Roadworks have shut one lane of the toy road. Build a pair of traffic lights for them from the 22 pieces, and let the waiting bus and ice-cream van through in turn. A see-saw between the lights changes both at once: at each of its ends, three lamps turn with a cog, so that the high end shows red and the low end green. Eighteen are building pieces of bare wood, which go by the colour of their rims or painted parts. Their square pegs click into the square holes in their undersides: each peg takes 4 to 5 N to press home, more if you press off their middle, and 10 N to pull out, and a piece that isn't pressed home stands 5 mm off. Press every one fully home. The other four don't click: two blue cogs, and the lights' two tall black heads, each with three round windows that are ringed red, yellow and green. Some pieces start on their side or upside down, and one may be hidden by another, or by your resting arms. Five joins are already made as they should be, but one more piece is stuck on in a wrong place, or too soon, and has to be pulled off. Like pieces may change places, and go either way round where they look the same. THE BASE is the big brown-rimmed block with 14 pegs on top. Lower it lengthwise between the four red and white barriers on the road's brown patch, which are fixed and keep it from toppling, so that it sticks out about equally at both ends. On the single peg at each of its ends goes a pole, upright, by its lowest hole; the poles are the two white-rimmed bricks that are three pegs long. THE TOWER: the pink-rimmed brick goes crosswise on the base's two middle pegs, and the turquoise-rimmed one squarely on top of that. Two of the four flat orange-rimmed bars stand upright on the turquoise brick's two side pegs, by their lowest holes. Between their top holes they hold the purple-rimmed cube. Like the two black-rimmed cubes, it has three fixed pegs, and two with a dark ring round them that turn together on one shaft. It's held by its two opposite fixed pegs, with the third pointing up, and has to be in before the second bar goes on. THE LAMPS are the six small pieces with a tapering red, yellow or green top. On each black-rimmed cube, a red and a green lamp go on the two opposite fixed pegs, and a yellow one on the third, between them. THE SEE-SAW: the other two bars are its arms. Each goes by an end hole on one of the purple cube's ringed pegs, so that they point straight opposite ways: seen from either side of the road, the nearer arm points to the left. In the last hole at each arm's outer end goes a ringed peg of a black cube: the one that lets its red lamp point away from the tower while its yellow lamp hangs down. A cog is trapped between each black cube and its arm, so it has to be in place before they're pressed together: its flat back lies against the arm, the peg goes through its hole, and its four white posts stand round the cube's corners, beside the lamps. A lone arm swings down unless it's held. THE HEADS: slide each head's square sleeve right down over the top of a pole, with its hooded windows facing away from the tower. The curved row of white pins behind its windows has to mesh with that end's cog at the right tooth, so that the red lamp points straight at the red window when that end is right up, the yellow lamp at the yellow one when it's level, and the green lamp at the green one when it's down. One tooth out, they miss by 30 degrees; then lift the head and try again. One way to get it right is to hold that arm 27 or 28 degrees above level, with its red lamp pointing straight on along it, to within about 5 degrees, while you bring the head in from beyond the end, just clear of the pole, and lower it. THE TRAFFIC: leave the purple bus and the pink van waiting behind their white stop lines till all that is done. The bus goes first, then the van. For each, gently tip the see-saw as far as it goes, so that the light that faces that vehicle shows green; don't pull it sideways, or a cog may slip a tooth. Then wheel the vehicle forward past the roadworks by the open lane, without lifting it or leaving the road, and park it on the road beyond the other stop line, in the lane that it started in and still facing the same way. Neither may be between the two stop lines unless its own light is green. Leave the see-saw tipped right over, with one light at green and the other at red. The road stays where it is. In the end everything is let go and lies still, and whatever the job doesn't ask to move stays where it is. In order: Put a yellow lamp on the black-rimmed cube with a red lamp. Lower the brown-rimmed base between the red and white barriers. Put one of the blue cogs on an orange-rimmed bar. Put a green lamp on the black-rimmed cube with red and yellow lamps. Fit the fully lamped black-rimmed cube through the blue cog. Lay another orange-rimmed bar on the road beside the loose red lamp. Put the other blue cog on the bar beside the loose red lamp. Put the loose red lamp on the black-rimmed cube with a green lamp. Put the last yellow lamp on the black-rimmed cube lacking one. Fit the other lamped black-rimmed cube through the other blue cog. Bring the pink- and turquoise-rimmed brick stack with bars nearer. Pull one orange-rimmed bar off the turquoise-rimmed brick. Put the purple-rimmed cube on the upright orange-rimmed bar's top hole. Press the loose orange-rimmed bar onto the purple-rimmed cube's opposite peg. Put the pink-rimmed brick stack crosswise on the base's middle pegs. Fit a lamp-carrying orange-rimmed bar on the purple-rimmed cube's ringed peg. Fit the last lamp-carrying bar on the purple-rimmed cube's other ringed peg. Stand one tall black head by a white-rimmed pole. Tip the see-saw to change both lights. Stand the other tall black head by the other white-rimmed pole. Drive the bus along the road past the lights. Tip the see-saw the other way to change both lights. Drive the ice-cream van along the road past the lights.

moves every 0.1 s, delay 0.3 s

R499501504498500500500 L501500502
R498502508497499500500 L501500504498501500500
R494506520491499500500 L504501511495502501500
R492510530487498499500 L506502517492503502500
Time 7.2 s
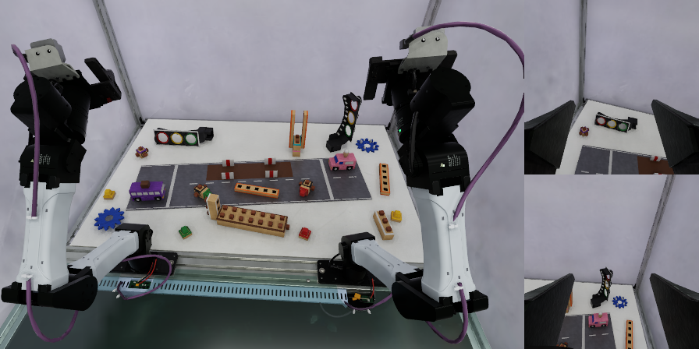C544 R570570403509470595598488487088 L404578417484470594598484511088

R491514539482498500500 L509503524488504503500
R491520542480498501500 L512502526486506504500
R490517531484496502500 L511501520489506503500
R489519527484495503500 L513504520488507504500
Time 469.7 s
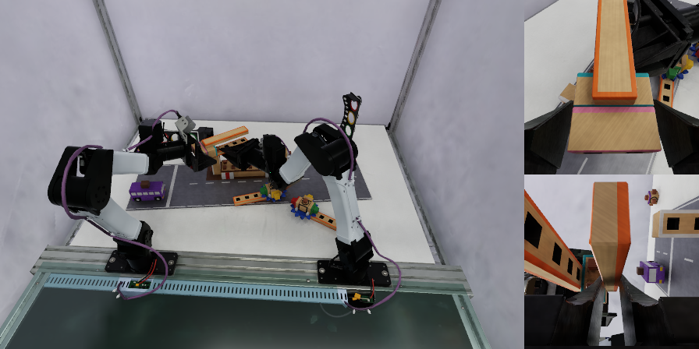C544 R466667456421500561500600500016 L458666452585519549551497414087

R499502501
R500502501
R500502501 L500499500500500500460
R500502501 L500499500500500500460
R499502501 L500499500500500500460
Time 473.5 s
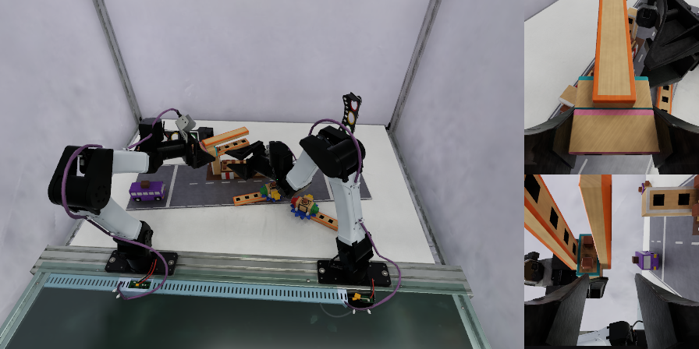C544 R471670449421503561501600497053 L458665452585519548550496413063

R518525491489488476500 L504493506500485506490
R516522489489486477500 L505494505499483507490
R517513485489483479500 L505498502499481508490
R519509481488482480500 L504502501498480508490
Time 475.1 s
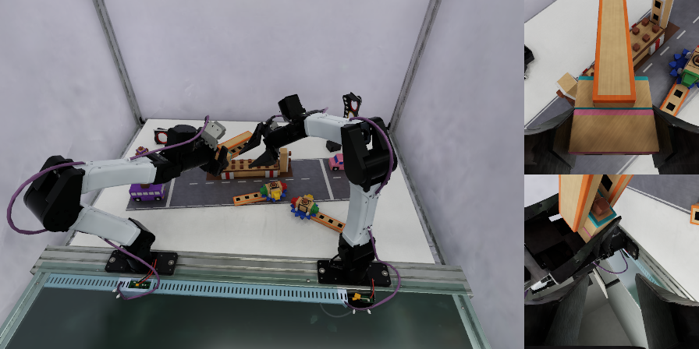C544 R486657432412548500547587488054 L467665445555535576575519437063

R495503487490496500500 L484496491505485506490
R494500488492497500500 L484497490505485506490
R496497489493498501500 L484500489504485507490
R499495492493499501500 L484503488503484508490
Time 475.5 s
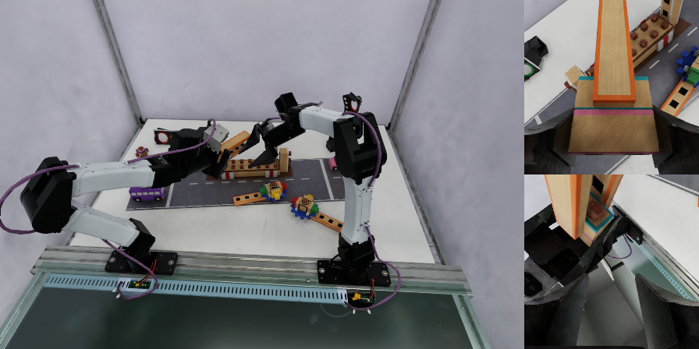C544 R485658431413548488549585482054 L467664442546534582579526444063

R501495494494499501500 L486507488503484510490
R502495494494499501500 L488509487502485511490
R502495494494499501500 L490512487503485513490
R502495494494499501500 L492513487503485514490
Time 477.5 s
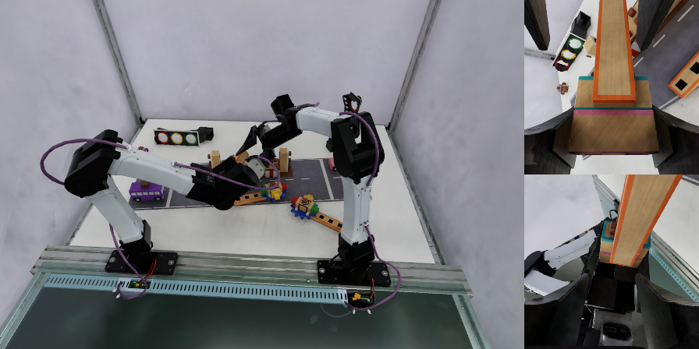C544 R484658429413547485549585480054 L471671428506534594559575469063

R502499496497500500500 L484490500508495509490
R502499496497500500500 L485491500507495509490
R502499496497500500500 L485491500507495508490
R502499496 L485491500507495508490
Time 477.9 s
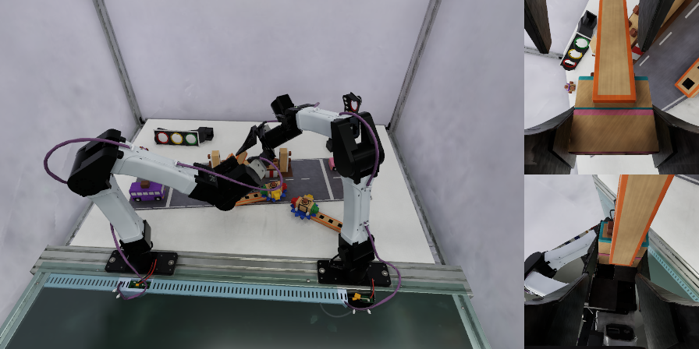C544 R483658429413546485549585480054 L470670429503532595555578471063

R502499496 L485491500507495507490
R503500497 L485491500507495508490
R502500497 L485491500507495508490
R502500498 L485491500507495507490
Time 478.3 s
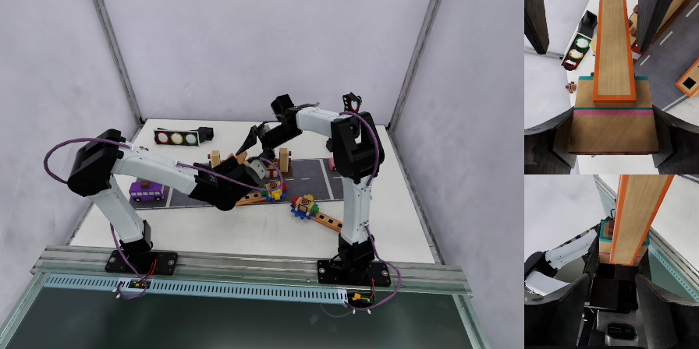C544 R483657429413546484548585479054 L470670429503532595554579471063

R502500499 L485491500507495507490
R502500499 L485491500507495507490
R502500499 L486491500507495507490
L485491500507495508490
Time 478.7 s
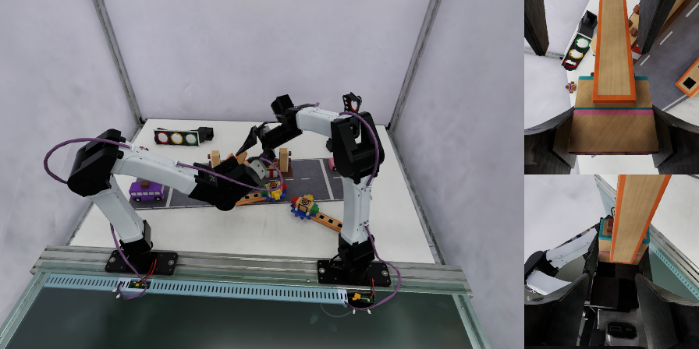C544 R484657429413546484549585478054 L470670429503532595554579471063

R502500499 L486491500507495507490
L487492500507495506490
L488492500506496506490
L489493500506496506490
L489493500506496506490
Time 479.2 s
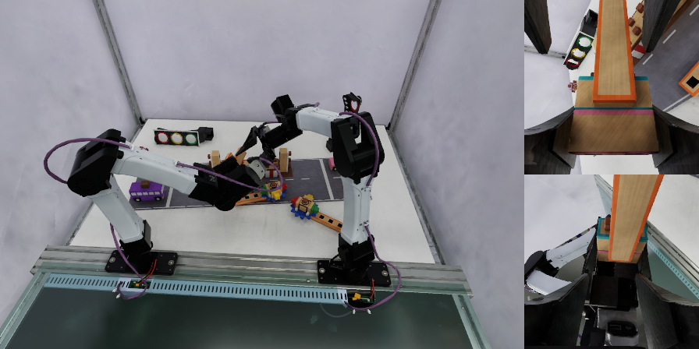C544 R484657429413546483549585478054 L470669429502531595553580472063

L489493500506496506490
L489493500506496506490
L489493500506496506490
L489493500506496505490
L489493500506496505490
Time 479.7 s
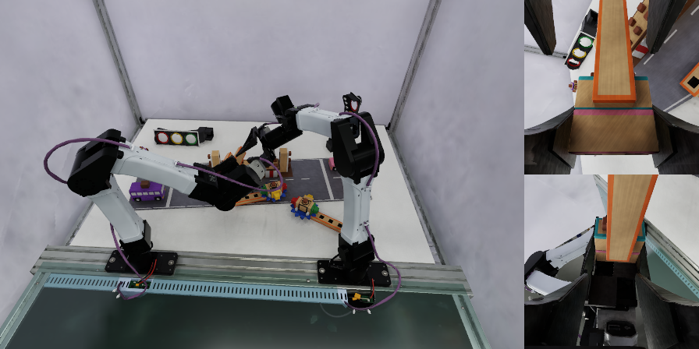C544 R484658428413546483549584477054 L469669429502531595553580473063

L489494500505496505490
L488493500506496506490
L486492499507495507490
L484491500508494507490
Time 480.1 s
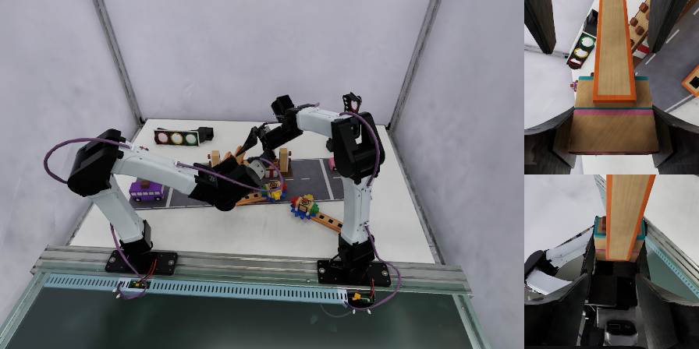C544 R484657428413546483549584478054 L469669429501530595553581474063

L483491500509494508490
L485492500508494507490
L486494500506495506490
L491498499504497504490
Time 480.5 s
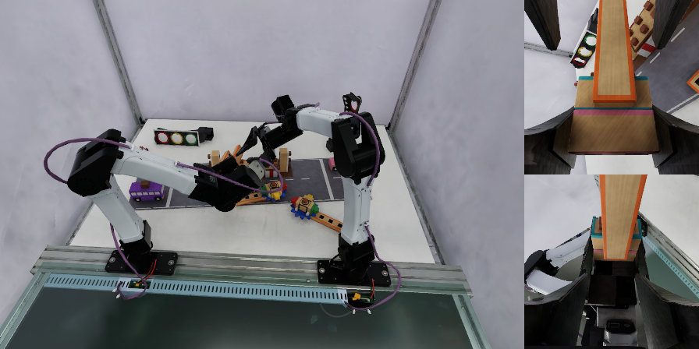C544 R484657428413546483549584478054 L468668429499528596551582476063

L495500499502498503490
L498502499500499501490
L498502499
L498501499
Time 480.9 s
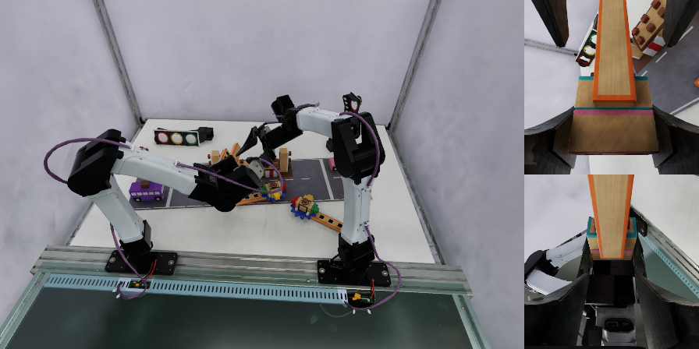C544 R484657428413546483549584478054 L467667429498526597550584479063

L498500499
L498500500
L498500500
L498500500
L498500500
L498500500
L498500500
L497499500
L498498500
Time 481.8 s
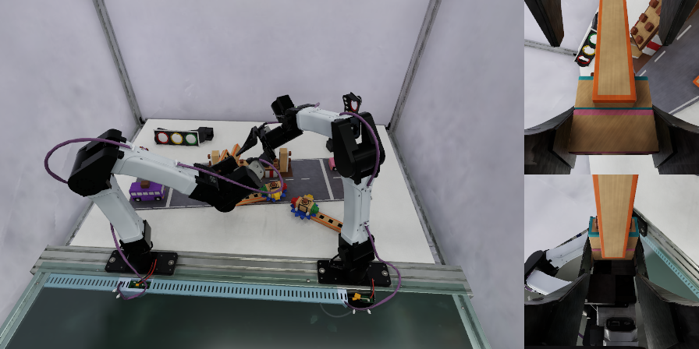C544 R484657428413546483549584478054 L467667429498527596550584478063

L498498500
L498498500
L498498500
L498498500
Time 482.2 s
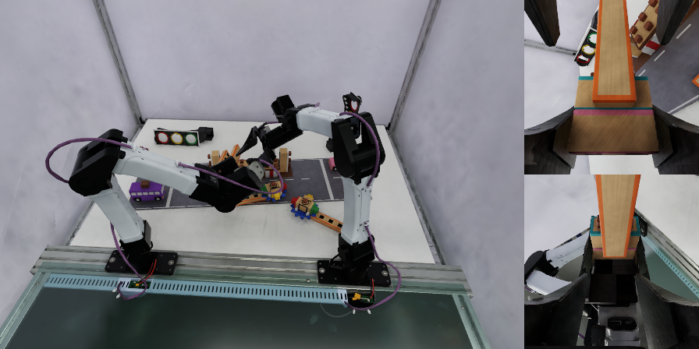C544 R484657428413546483549584478054 L467668429497527596550584478063

L498498500
L498498500
L498498500
L498498500
L498497500
L499498500
L499498500
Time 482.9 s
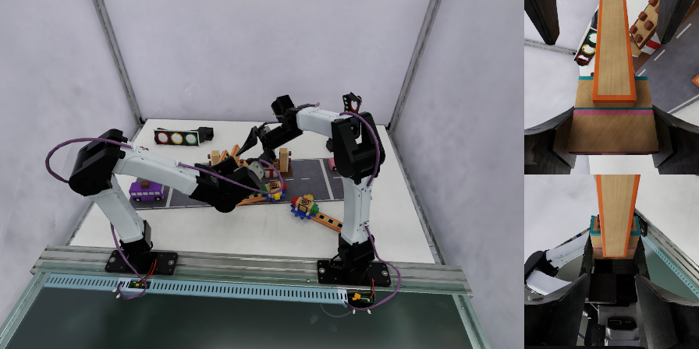C544 R484657428413546483549584478054 L467668429497527596550584478063

hold
hold
hold
R497502500
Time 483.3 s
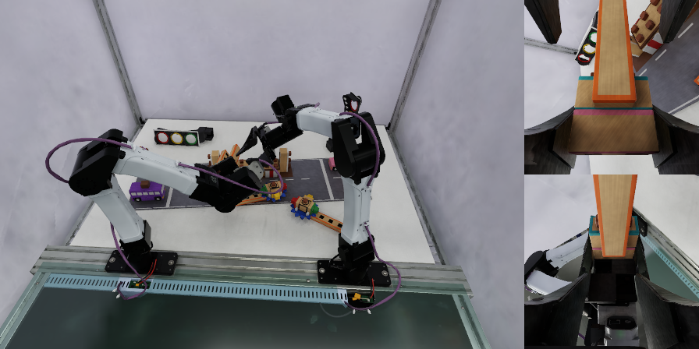C544 R484657428413546483549584478054 L467668429497526596550584479063

R494504499
R491505499
R489506499
R487506499
R486507500500500500500
R486507501
R486508502
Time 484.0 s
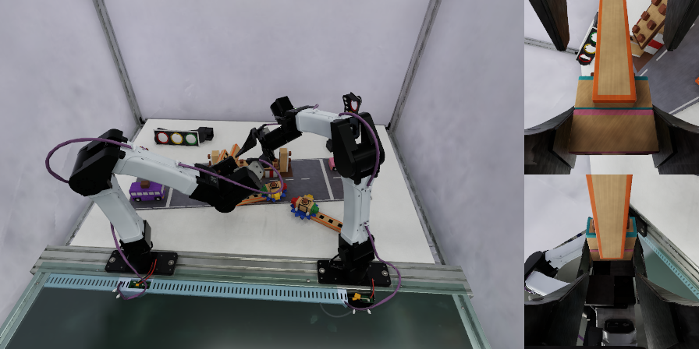C544 R483658427413546483548584477054 L467668429496526597550584479063

R486511502500500500500
R486513502
R489512503
R489513503
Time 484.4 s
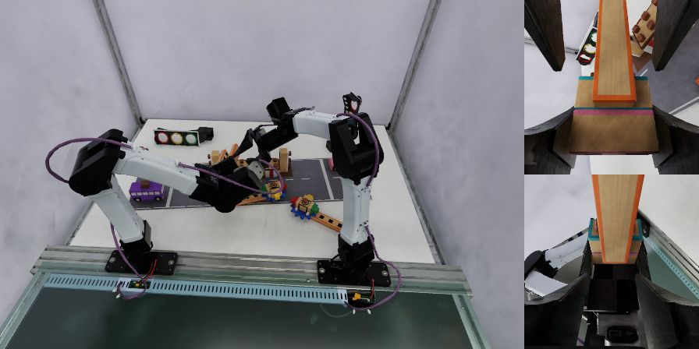C544 R480658426412544482547585478054 L467668429496526597550584479063

R488513503
R489513503
R488515503
R488515503
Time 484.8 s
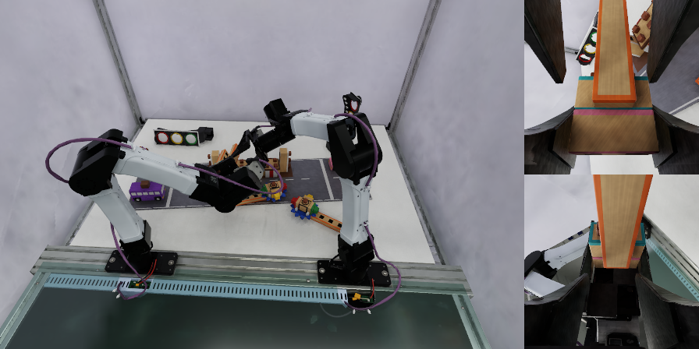C544 R478659426412544482547586479054 L467668429496526597550584479063

R489515504
R491514504
R493513505
R495512505500502498500
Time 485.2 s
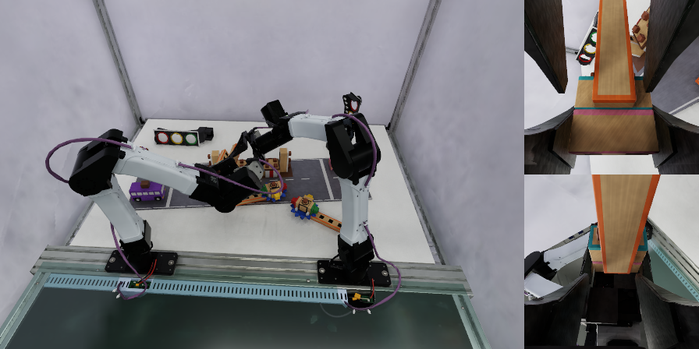C544 R476660425412543481546586479054 L467668429496526597550584479063

R495512505500502498500
R495512504499502497500
R495511504499502497500
R495510505
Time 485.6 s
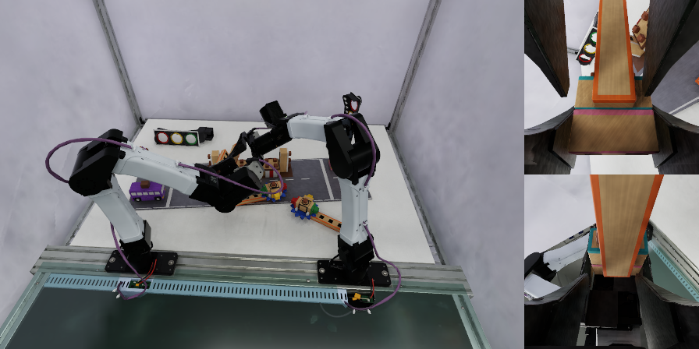C544 R475660425412543481546586479054 L467668429496526597550584479063

R495510505
R495510505
R495510505
R495510505
R495509504
R496504503
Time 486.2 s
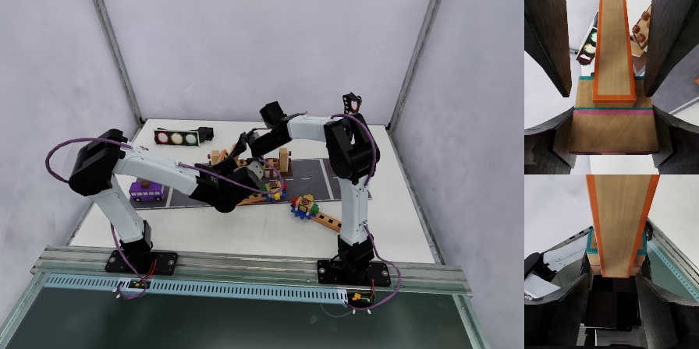C544 R475661425412543481546586479054 L467668429496526597550584479063

R498499502
R499497502
R499497502
R499497502
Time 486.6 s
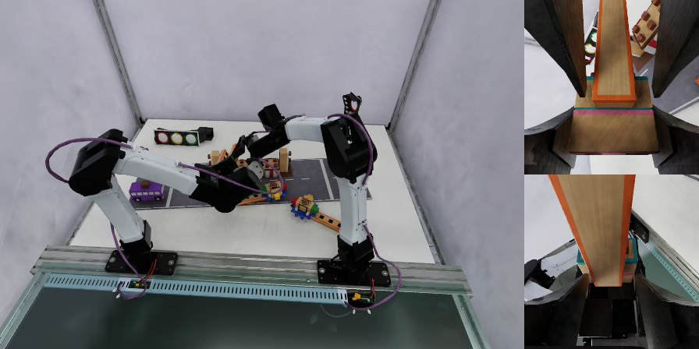C544 R474664426413545481549584476054 L467668429496526597550584479063

R499497502
R499497502
R499497502
R499497502
R499497501
R499497501
R499497501
R499497501
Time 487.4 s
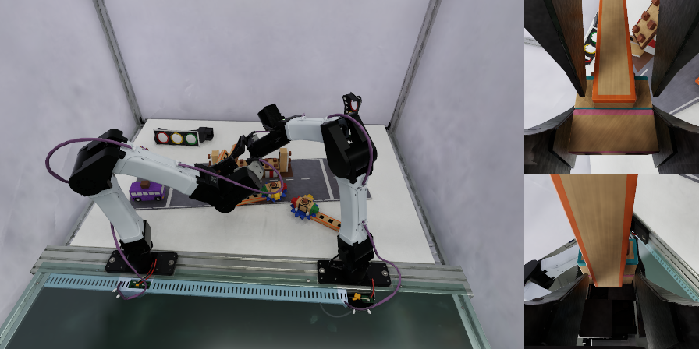C544 R474664426413545482548584477054 L467668429496526597550584479063

R499497501501500501460
R500497501501500501460
R500498500501500501460
R500499500501500500471
R501499500501500500471
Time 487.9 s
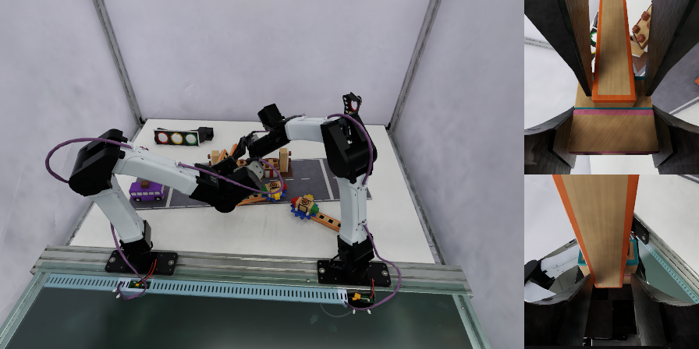C544 R474663426412545482548585477037 L467668429497526596550584479063

R501499500501500500471
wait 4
R502496500500500501490 L495501500500500503490
R503493500500499502490 L490503500499499506490
R505490499 L485505500499499509490
R506486499499499504490 L480507500498498512490
R507483498499499505490 L476509499498498516490
R508481497498498505490 L471511498497497519490
R510478497497498506490 L467513498497497522490
R511475496497498507490 L462514498496496525490
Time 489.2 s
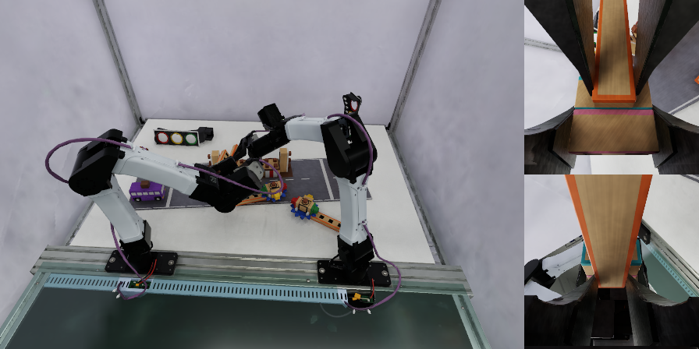C544 R474663426412544482548585477031 L467668429497526596549584478063

R511475496497498507490 L463514498496496524490
R512472496497498508490 L459516498496496527490
R513470496496498508490 L456517498495496529490
R514469496496498508490 L454518498495495530490
R515467495496498509490 L451519498495495532490
R515466495496498509490 L451520498495495531490
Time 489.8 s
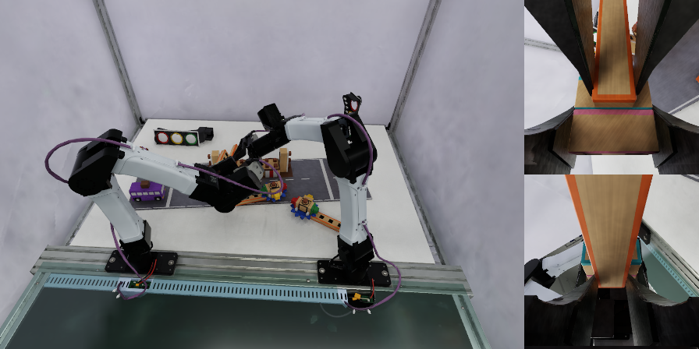C544 R474663426412544482547585477031 L466668429497526596549585478063

R510470494497497508490 L466516498495497523490
R507475492497497507490 L475514498495498517490
R506479493497497506490 L480513499495498514490
R506480495498498505490 L482513499496498512490
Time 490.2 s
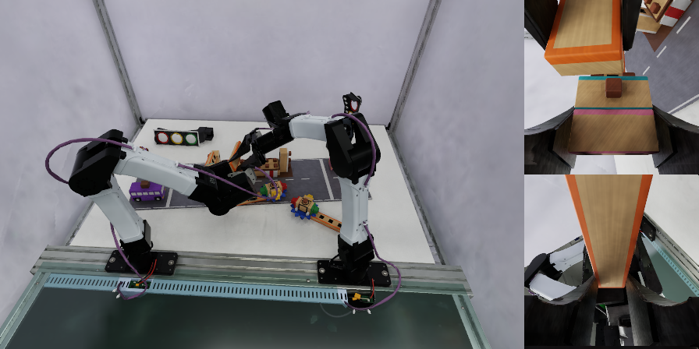C544 R476659427410541482544586476031 L457670429488526596532592479063

R506480496498498505490 L484513499496499511490
R506481496498498505490 L485513499496499510490
R506481496499499505490 L486513499496499510490
R505480497499499505490 L486513499496499510490
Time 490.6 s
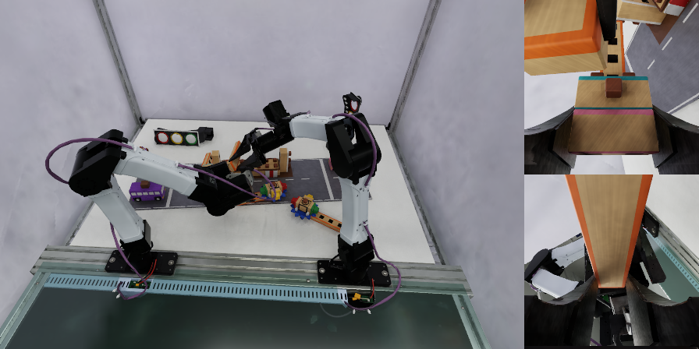C544 R477658426410539480543587475031 L455670429486526595528594478063

R505481497499499505490 L486512499496499510490
R505481497499499505490 L486512499496499510490
R505482497499498505490 L486512499496499510490
R505482497499498505490 L486512499496499510490
R505482497499498505490 L486512499496499510490
R505482497499499505490 L488512499497499509490
R505482497499499505490 L492509499497500506490
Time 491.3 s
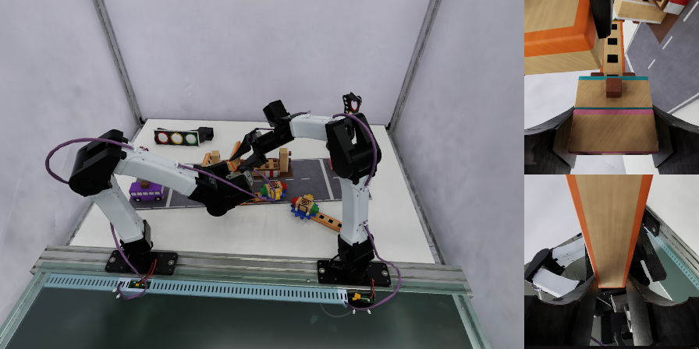C544 R477658426410539480543586474031 L455670429486526595527594478063

R505483497500499504490 L497507499498500504490
R504485497500499504490 L500504499
R503487497500499503490 L500504499
R503487497499499503490 L501504500
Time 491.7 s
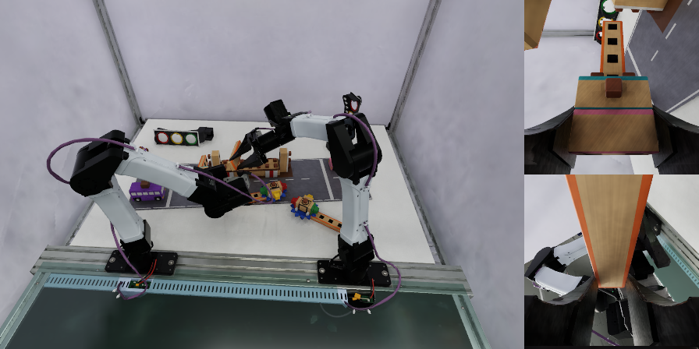C544 R477657426410538480542587474031 L452672428483527595521595477063

R503487498499499503490 L501503500
R503487498499499503490 L502503500
R503487498499499503490 L502503500
R503487498499499503490 L502503500
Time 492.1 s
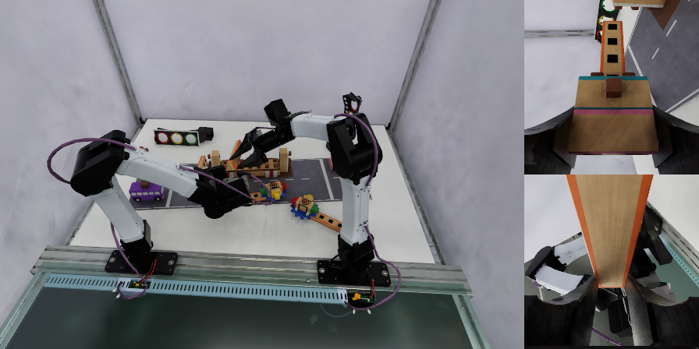C544 R477656426410538480542587474031 L451672428482527595519595477063

R503487498500499503490 L502503500
R503488498500499503490 L502503500
R502489499 L501503500
R502489499 L501502500
R502490499
R502490499
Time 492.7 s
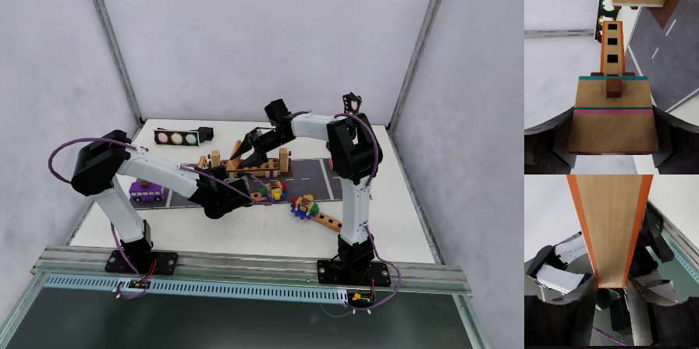C544 R478656426410537479542587474031 L451672428482527595518595476063

R505488500 L499502500
R508487501501500502490 L497503499498500498490
R515486504504501501490 L496502499495500496490
R520485507508502501490 L495501499491500494490
R526486511513504500490 L498497498486501490490
R530488514518505500490 L502492497482502488490
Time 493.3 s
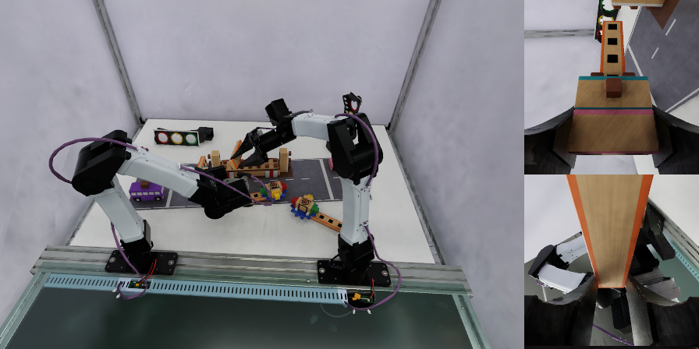C544 R478656426409537479542587473031 L451673428482527595518595476063

R535491517522507497490 L507488495479504485490
R538496520524508495490 L512484493477505484490
R542502520525509492490 L512483490476507483490
R545507520525509490490 L511484487475509483490
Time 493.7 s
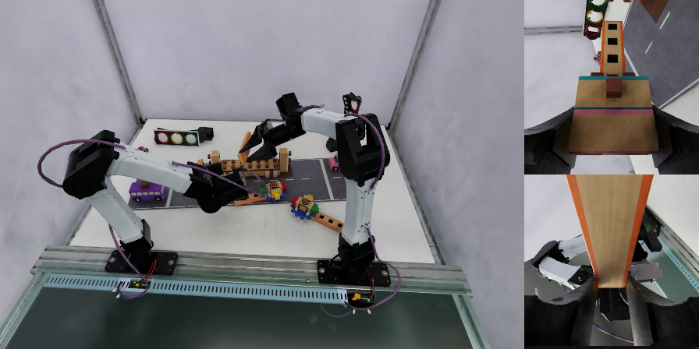C544 R485652429408537485540589478031 L449673428482536592523592469063

R533511513518507491490 L509490488481508488490
R534514511517507489490 L511490485481509487490
R536515510517507488490 L514489483481510486490
R531515508513506490490 L513490486484509487490
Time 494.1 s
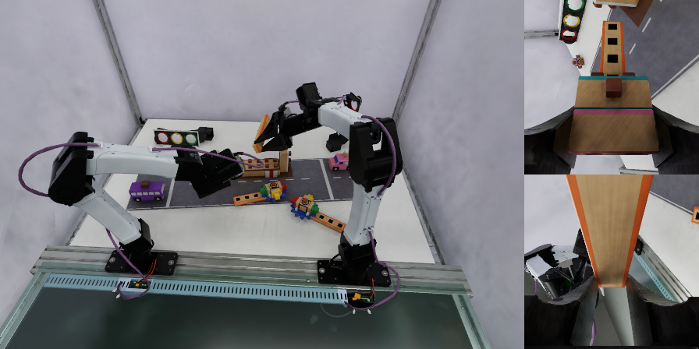C544 R498647436409541506541591498031 L451667427492556582537578450063

R537512510515507488490 L516485485484509484490
R540512510517507487490 L518486483484511482490
R533513507513506488490 L518487486486510484490
R538513506514507486490 L521486484486511482490
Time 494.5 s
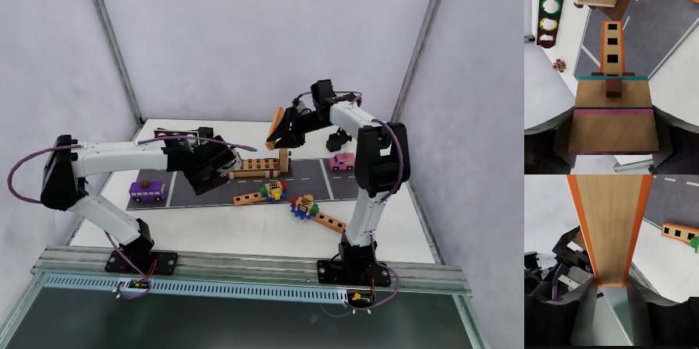C544 R507648440413546519548587509031 L451666424501568573541566437063

R541513506515507485490 L525486483485513481490
R535514504512505487490 L525487485487512482490
R541514505513507485490 L529486485488513480490
R542514504514507483490 L534485484488514478490
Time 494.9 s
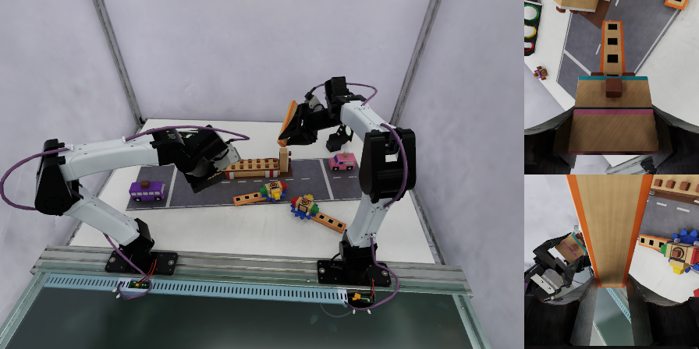C544 R517647442419549531556581519031 L453664420512577563544553428063

R536515502511506485490 L532485487490513480490
R541513502511506483490 L539483489490514478490
R544512501512506482490 L545482490491515475490
R538514500509506484490 L543481492493514476490
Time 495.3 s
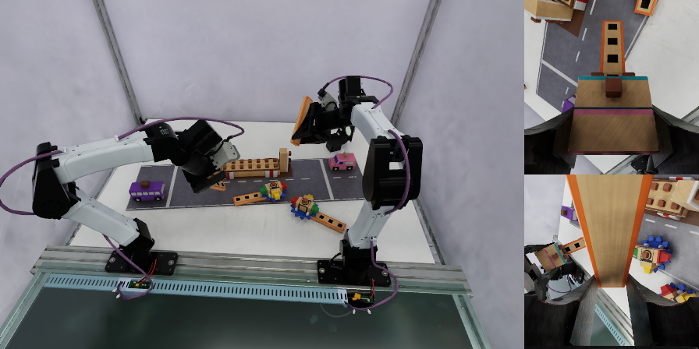C544 R526647444426552542565572525031 L456664417523581553544540420063

R542514498509507482490 L548482494493516474490
R543513496509506480490 L551483495493517473490
R539514497507506483490 L547484495495516475490
R544514495507507481490 L551489495495518475490
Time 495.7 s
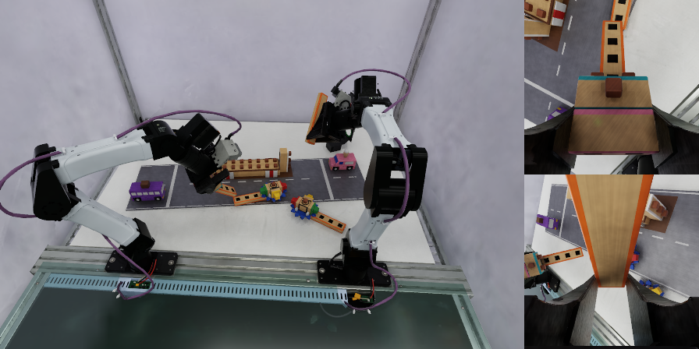C544 R539647444437555555576558529031 L462665414537583541543525413063

R545514493507507479490 L553495495494520475490
R539514493505506482490 L547498496494518478490
R542513491505506480490 L548499497495519477490
R544513489504506479490 L551497497496521474490
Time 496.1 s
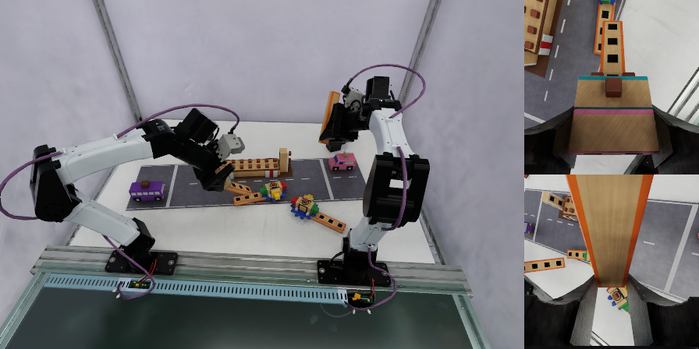C544 R550646443449557564585543529031 L471663414553578533539512409063

R540515490502506481490 L547495497498519475490
R542514487502507479490 L546497497498521475490
R544513485502507478490 L546496497499522473490
R536514488500506482490 L540492497500519476490
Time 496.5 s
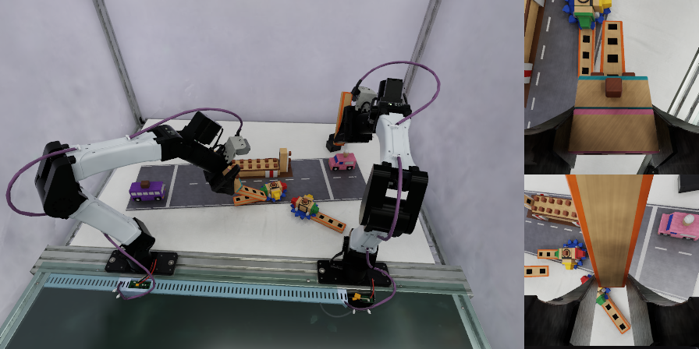C544 R561646440463559572593527527031 L479668415565573522531501405063

R531512490499505485490 L536493496501519476490
R524513492498503487490 L535491494502520476490
R518515494497503491490 L532493494503520475490
R515514495497503493490 L529497493503520476490
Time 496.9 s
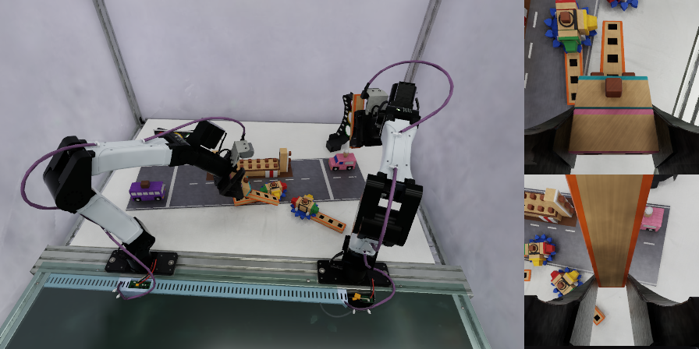C544 R572646436477560577597509522031 L486674415575565512522493403063

R509513497497502496490 L525495491503520477490
R508513499497502497490 L524492490504520477490
R508513499497502497490 L521491489505520476490
R507513499497502498490 L518492488505520477490
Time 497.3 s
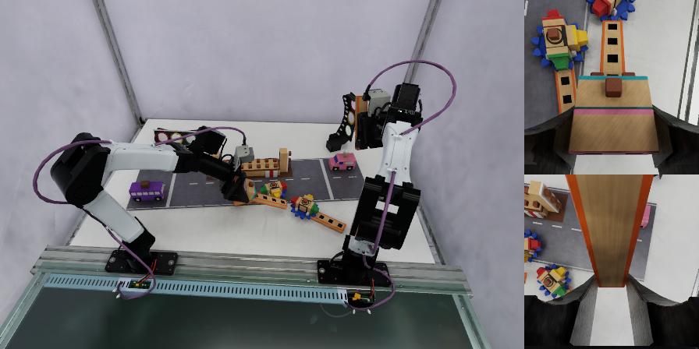C544 R575646435482561577598502521031 L490679415582557504512488401063

R507513499497503498490 L514494485505521476490
R507512499497503498490 L512494483506522476490
R507512499497503498490 L507495479507523475490
R507511500497502498490 L503495475508524475490
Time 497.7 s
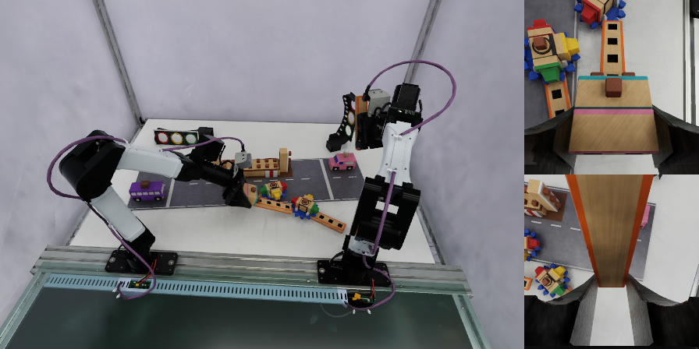C544 R575646435482561577598502521031 L493684414588547496503486401063

R507512500497502498490 L500494473509524474490
R507512500497502498490 L499492473509524475490
R507511500497502498490 L501486477509521478490
R507511500497503498490 L503485482509518481490
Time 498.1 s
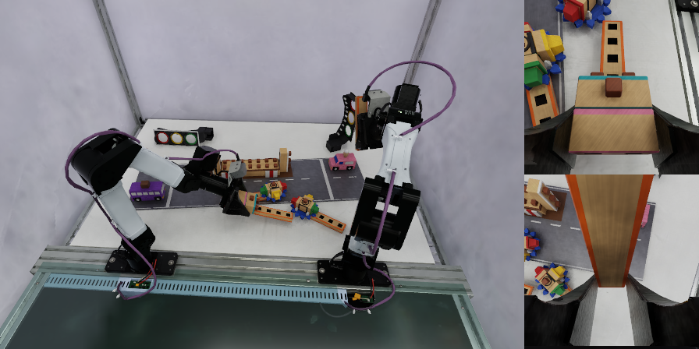C544 R575646435482561577598502521031 L491691411592537486491486401063

R507511500497503498490 L503486484509516483490
R507511500497503498490 L502491485507514486490
R507511500497502498490 L501495485505513488490
R506511500497502498490 L502493487505512489490
